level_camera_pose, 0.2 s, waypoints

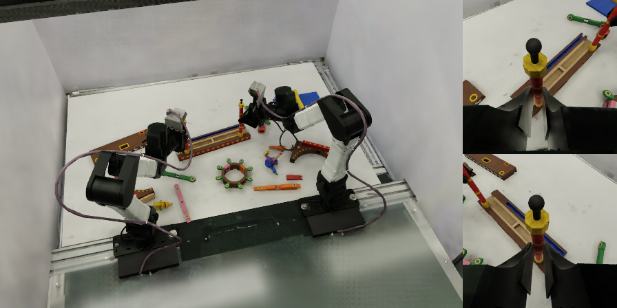R 38 1020 983, -89 26 37, 38 0 92, 13. L -167 1020 898, 37 26 89, 92 1 -39, 12. Camera 1148, 0 78 62, 100 0 0
R510755496411526537538500592013 L458755475537526589592501461012

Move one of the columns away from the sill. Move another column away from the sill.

R510751496411526537538500592000 L458751474538526589592500461000
